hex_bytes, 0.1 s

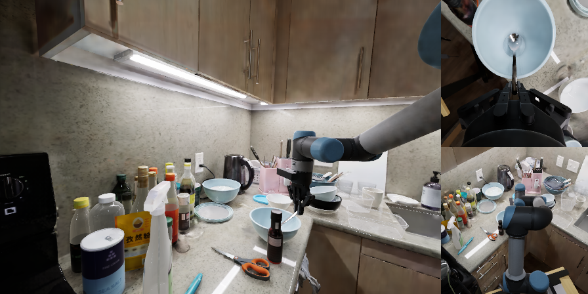R 313 299 663, 0 100 0, -26 0 97, 13. Camera 405, 0 10 100, 100 -3 0

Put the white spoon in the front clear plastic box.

8008017C5800800800FFF
